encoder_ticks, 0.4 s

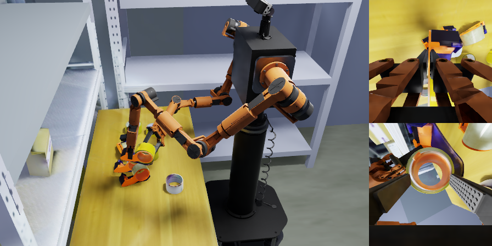R joints 113 -98 -100 -72 61 53 41, 510 90 201, 47 84 -27, -42 -6 -90, 72. L joints -133 -97 133 -78 -24 100 -39, 596 124 192, 16 -15 -98, -18 -98 12, 3. Camera 478 1312 1173, -9 -82 -56, -99 11 0
3331,930,909,1226,2744,2650,2510,72,537,941,3560,1166,1772,3190,1607,3

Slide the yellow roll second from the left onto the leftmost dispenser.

3303,990,936,1148,2789,2708,2520,73,537,954,3553,1170,1765,3195,1602,0
